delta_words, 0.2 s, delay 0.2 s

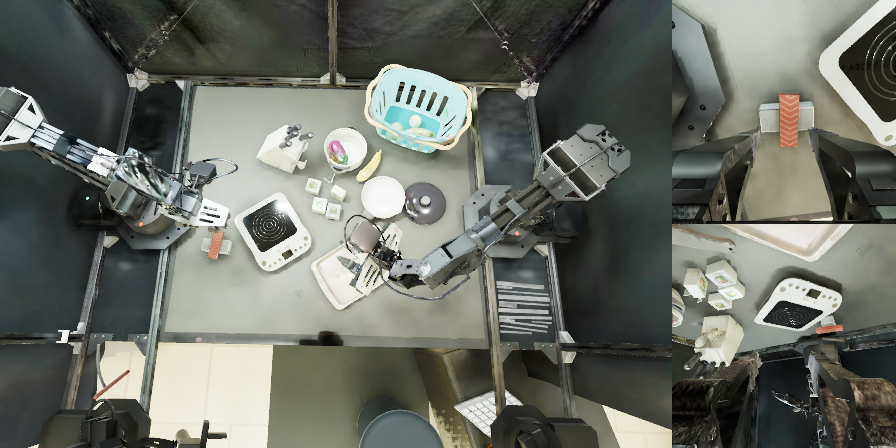R 29 828 179, -66 65 39, -52 -1 -86, 42. L -309 912 250, 1 100 -1, 98 -1 -19, 40. Camera 1020, 1 96 27, 100 -1 0

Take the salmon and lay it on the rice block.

R right 0 open 1 L right 1 down 2 away 1 tipleft 1 close 1
